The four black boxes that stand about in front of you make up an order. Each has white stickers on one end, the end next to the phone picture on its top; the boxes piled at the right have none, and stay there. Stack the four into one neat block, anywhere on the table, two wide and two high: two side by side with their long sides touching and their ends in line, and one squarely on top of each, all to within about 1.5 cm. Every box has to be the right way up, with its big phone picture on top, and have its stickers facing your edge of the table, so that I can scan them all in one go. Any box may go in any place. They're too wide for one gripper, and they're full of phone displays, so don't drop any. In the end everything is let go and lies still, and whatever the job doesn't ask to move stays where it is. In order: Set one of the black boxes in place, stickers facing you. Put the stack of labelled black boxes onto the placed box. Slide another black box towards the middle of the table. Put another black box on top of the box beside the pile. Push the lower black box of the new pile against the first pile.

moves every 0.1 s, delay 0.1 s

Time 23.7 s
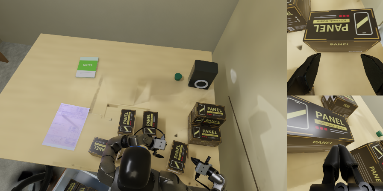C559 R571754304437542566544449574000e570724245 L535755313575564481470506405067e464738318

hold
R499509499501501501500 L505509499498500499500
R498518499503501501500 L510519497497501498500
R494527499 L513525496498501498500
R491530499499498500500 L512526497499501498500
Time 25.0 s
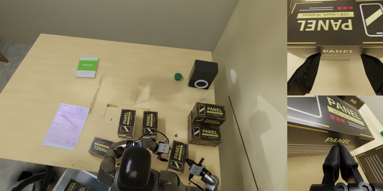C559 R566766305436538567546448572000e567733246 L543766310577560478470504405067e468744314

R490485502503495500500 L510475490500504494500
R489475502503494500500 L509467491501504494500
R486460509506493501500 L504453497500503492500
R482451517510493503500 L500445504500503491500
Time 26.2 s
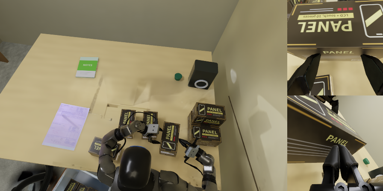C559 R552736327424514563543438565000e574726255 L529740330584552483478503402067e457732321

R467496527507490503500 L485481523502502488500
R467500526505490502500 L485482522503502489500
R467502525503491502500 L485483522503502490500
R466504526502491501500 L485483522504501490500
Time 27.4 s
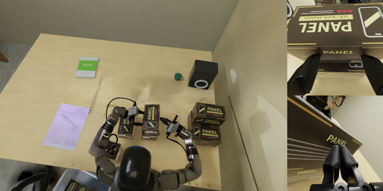C559 R528737358416504555541439567000e569738286 L505742357591541494493500400067e447731320

R484512495503493498500 L512494497507505493500
R483506494505492498500 L513495496505506494500
R484503493505492498500 L511496496504505495500
R484505493504493497500 L510500495503504497500
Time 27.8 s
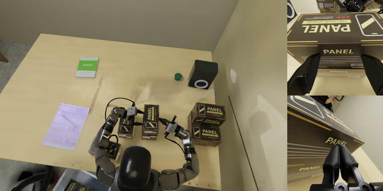C559 R528743359417505556542440568000e567740287 L505744358592539495493504400067e447732319

R488505495501495497500 L504501497502502499500
R493506497500497496500 L499503500500500501500
R499506498499497496500 L492503501
R505505498499498496500 L486503502499499502500
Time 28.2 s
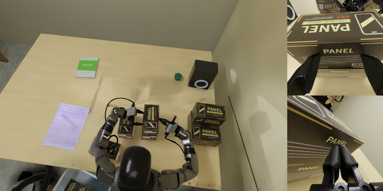C559 R528743359417504556542438566000e567741287 L505744358592538495492506400067e447732319

R506492498499497496500 L485491502
R507475500 L486477502500499500500
R509458501e508487502 L488462501500500496500
R508449501503498501500e507485504 L488453500501501493500
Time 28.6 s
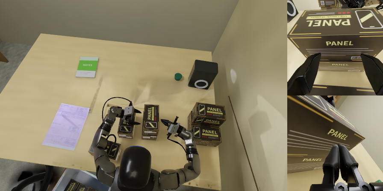C559 R531743358417510554538440570000e568739287 L500742359591540496493504400067e445730319

R505461501503498501500 L476465500506498496500
R502476501503498500500 L465480499511496499500e472490487
R498489501503498500500 L465490498512496501500e471493483
R497490501503499499500 L466492498513496501500
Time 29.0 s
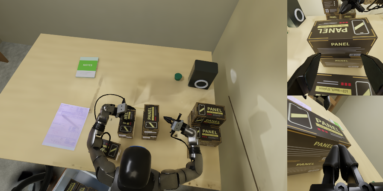C559 R533734358416509553538440570000e570736287 L490734360592539502497511401067e439727317

R498491501503499499500 L466494497513496502500
R497491501503499499500 L463493498514495502500
R498493501 L463491498515495502500
R499496501 L461493497515494502500
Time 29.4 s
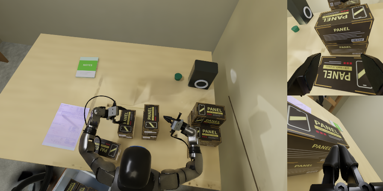C559 R533732358415508553537439570000e570736288 L478734359590542512502524403067e430726310

R499498500 L459493497515494503500
L460493496515494504500
L460494495514494505500
L457496494513494505500
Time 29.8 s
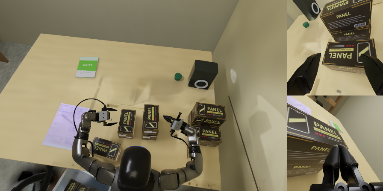C559 R533731358415508552537438569000e570736288 L464736358586544525507538408067e424725303

L472493497510496503500
L473496494509497504500
L469501491508496506500
L460505488509495508500e490487479
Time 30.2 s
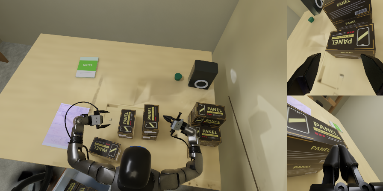C559 R533731358415508552537438569000e570735288 L453738355582547533508547412067e421724297

L474498493508497505500e493487487
L476500491506498506500
L475508486504499507500
L467513482504498511500
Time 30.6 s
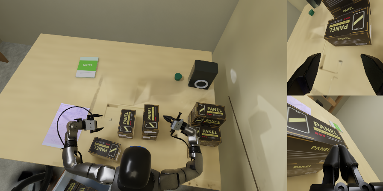C559 R533731358415508553537438569000e570735288 L444742351577552538507552415067e418722291

L478503489505499508500
L480506488503500509500
L478511484502500511500
L473518477500501513500
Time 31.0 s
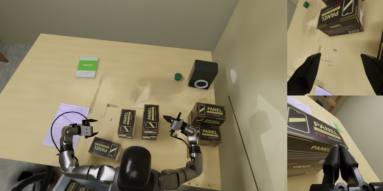C559 R533732358415508553537438569000e570736288 L436747345571558539502554416067e417721287

L481508486502501510500
L484509486501502510500
L483516482499503511500
L481519478498503512500
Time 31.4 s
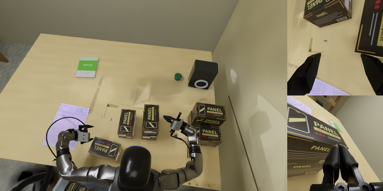C559 R533732358415508553537438569000e570736288 L429753339564567537493553415067e416720283

L485513485500502509500e499494494
L488511486499502508500
L490510488499502508500
L490510488498502507500
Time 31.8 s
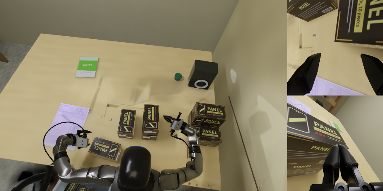C559 R533732358415508553537438569000e570736288 L425759333558574534485550415067e415719281

L491507491499502506500
L492505493500502505500
L493505494499501504500
L493504495499500503500
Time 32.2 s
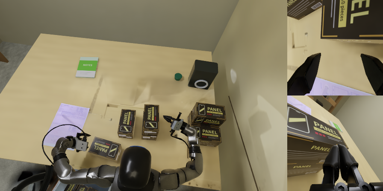C559 R533732358415508553537438569000e570736288 L423762329554578531479548415067e415719279

L494503495499500503500
L494503495
L494502495499500503500
L494502496
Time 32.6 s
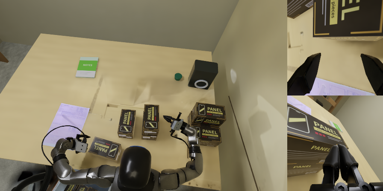C559 R533732358415508553537438569000e570736288 L422764328553580530477547415067e415720279

L495501497
L496499499
L497498500
L497499500
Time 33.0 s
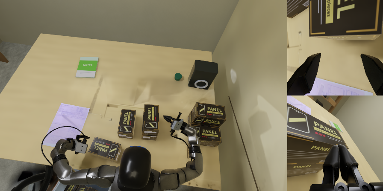C559 R533732358415508553537438569000e570736288 L422765327552580529476546415067e415720279

L497499500
L496499500
L497498500
L498499500
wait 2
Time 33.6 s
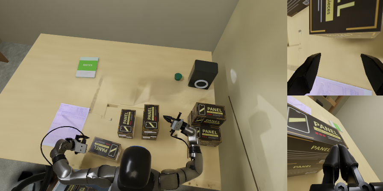C559 R533732358415508553537438569000e570736288 L421765327551581530477546414067e415720279

hold
L506507499502501500500
L511515497503501499500
L513519496503500501500
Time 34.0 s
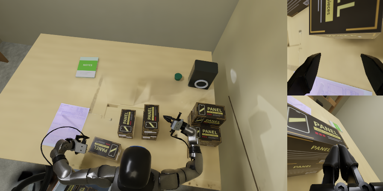C559 R533732358415508553537438569000e570736288 L422766327552580530477547415067e415720278

L512517497
L515510497
L518504497501501500500
L521500496500503497500
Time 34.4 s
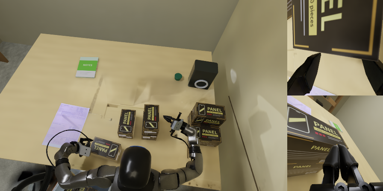C559 R533732358415508553537438569000e570736288 L426771324551580531477548415067e416722274

L522499497500504495500
L525499496500504493500
L526500494500503493500
L525500493500503494500
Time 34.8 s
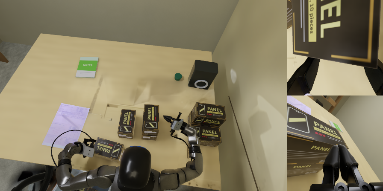C559 R533732358415508553537438569000e570736288 L433771323555578529476548416067e416722272

L525499493500503495500
L524499494500503496500
L525499494500502496500
L524499494501502497500
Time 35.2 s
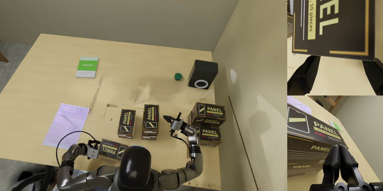C559 R533732358415508553537438569000e570736288 L440771321560576527477548416067e416722270

L524499494
L524499494
L524500493
L517499495
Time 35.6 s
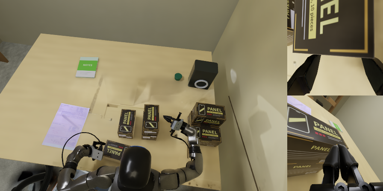C559 R533732358415508553537438569000e570735288 L447771319561574526477549416067e416723267

L509499497
L498500501500500500500
L491501503500499501500
L488493503
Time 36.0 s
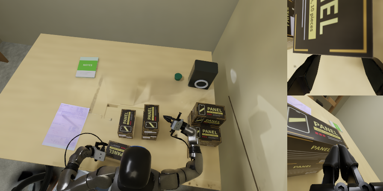C559 R533732358415508553537438569000e570735288 L449771319561575526477549416067e416722266

L490485501
L491473503502499502500
L491467504503498503500
R488496492501496496514 L496471507501494503489
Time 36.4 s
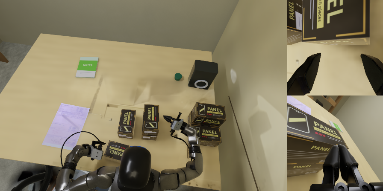C559 R533732358415508553537438569000e570735288 L445766319559576526476547415067e416719266

R475493484502493492511 L501478510499491501489
R468491480502491490508 L504485510497489500493
R465493479501489489512 L504487508496489500487
R465493479501489488512 L504488507495488499488
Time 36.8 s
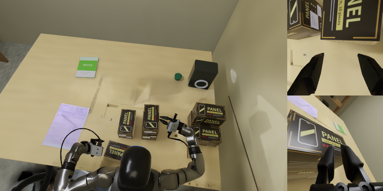C559 R525729354412515546526434570013e572733287 L445759321555578530484545412054e416716265

R467493480501490488507 L503489506496489499493
R467496479500489488512 L504489504496488498488
R466498479500488487511 L505489503496488497488
R472500483500490488507 L504491502496490497493
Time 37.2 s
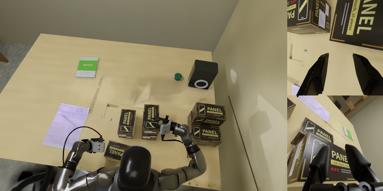C559 R513725347410526534507430571029e572728290 L447755323553579532496540408037e416714265

R472504483500490487512 L505492500496490496488
R470506481500488485511 L506493497496489495489
R477506486499491489506 L505495497497492496494
R478510487499490488511 L505495495497492494489
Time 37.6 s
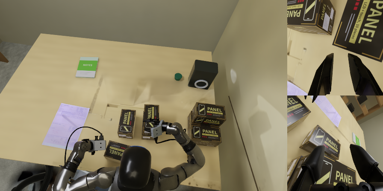C559 R502724340411540522486429569043e570725296 L450753323553578533508535406024e416714264

R476513487499489486511 L507495493497492492489
R471515485500485483516 L510496489496492489488
R473520486499485482511 L511497486495493488493
R476524489499485482509 L511499483494494486492
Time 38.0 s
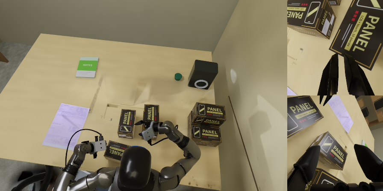C559 R493727335416554508463433565060e565722304 L453751320558574534519528406007e417715261

R479526492499486482500 L512500481494494485500
R481528493500485482500 L514502478494496484500
R481528494500484482500 L516503475494498484500
R483530495501484482500 L516504473493499483500
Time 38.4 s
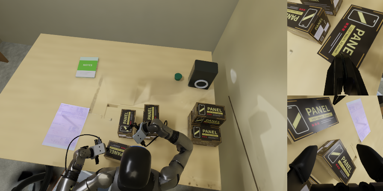C559 R484735330429570492439444555066e555720312 L456751314569565533530517406000e419717255

R484531496501485482500 L517505472493499482500
R487530498501486484500 L516505472493500483500
R489526499501487486500 L514505475494501485500
R491522500501489488500e477490507 L511505479494501488500
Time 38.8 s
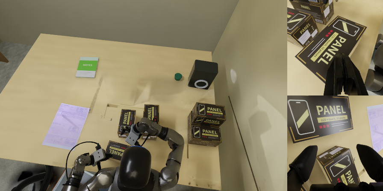C559 R478745328446582479420458542066e545719317 L461752305580552530533504406000e423719248

R495514501502493492500e486488504 L507504486496500492500
R496511500500495494500 L506503487496500494500
R495510498499495496500 L505503488497500495500
R494509499500495496500 L506503488497500495500
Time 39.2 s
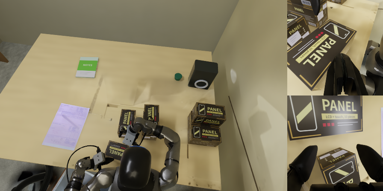C559 R477751328456587476413465534066e539717319 L464753301585545527532496405000e425720246

R495507500501495496500e488491502 L505503490497500496500e503496496
R496506501501496496500e490488502 L504503491497500496500e501495497
R496505500500497496500 L504503492497500497500
R496506498499497497500 L504502493498499496500
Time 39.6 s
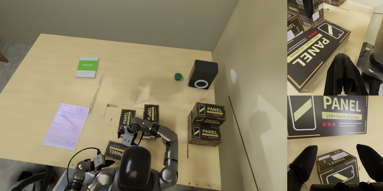C559 R475753328462589474409470529066e536715320 L465754298588541525531492405000e426720245

R495504499500497497500 L504502492498500496500
R496503500501497498500 L503502493498500496500
R497501501 L503501494
Re497493500 L502500496
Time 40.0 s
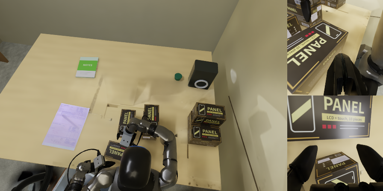C559 R474755327465589472408472527066e533715320 L466754297589538524530489405000e426720244

Re497493500 L502500497
L502500497
L502500497
L502500498
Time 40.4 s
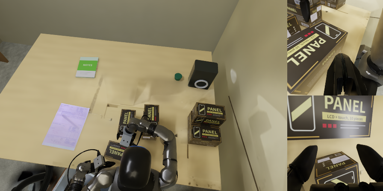C559 R474756327466590472407473526066e533714320 L466754296589538524531488406000e427720244

L501500498
hold
hold
hold
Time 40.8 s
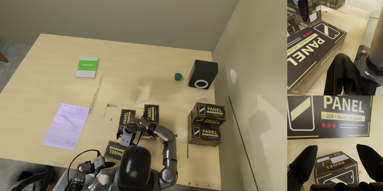C559 R474755328466590473407472526066e532714320 L466754296589537524531488406000e427720243

hold
R501507503499499497500 L501507502500497499500
R501514506498498495500 L502515503501494497500
R501523503498499495500 L502523507502492497500
R502528499499500497500 L502529509502492499500
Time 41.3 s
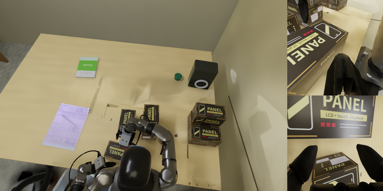C559 R473758328468590470406475525066e530715320 L467757296589535528534488407000e428723243

R502528496 L502527508502493500500
R501524496 L502525507502494500500
R499515491500499500500 L502514509501496500500
R497508485500498500500 L502506512501498500500
